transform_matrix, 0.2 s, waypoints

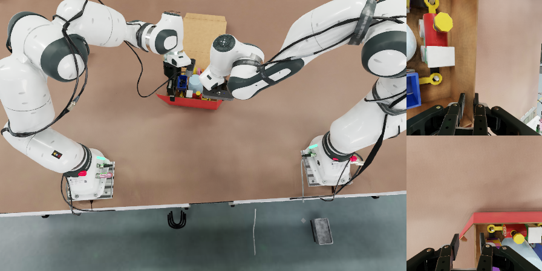R 257 -70 118, 0 0 -100, 18 98 0, 37. L 276 140 80, -57 11 -82, -80 14 58, 19. Camera -255 16 1139, 31 0 -95, -6 -100 -1
right matrix: -0.984 0.178 -0.004 0.257 0.178 0.984 -0.001 -0.070 0.004 -0.002 -1.000 0.118; gripper: 0.037
left matrix: -0.178 -0.804 -0.567 0.276 -0.984 0.144 0.105 0.140 -0.003 0.577 -0.817 0.080; gripper: 0.019

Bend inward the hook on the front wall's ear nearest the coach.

right matrix: -0.986 0.168 0.000 0.256 0.168 0.986 -0.002 -0.070 0.000 -0.002 -1.000 0.117; gripper: 0.070
left matrix: -0.177 -0.812 -0.556 0.278 -0.984 0.145 0.102 0.142 -0.002 0.565 -0.825 0.079; gripper: 0.018
